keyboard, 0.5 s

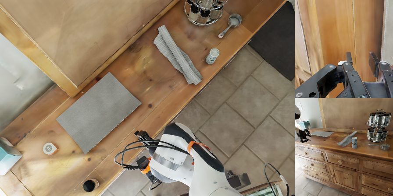R -31 1116 109, -58 68 45, -43 -72 54, 31. Camera 1160, 0 97 24, 100 0 0

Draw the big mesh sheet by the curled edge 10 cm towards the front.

> a22 r8 i2
